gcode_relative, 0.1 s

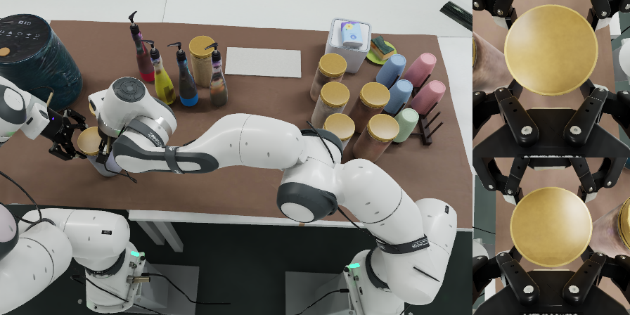R 288 433 132, 3 47 -88, 100 -7 -1, 83. L 291 485 129, -2 -51 -86, -100 5 0, 78. Camera -196 18 1077, 44 2 -90, 5 -100 0

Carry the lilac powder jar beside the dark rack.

T1 G91 G1 X-0.1 Y-0.3 Z0.0 A0.0 B0.0 C0.0 S71.6
T2 G91 G1 X0.7 Y-0.9 Z0.0 A0.2 B-0.1 C0.0 S87.6
